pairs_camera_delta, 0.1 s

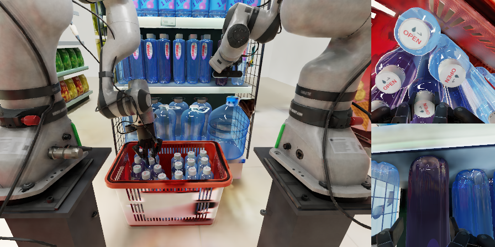R 187 -290 949, 6 -3 100, -100 -3 6, 72. L -155 168 849, 11 97 23, 80 -23 55, 30. Camera 735, 1 -92 -39

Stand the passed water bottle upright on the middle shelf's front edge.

R: position x=+0 y=+0 z=-8 rotation rx=+0.0 ry=-0.2 rz=+0.1 grip=-1 | L: position x=-1 y=-5 z=-6 rotation rx=-0.5 ry=-0.2 rz=+0.0 grip=-30
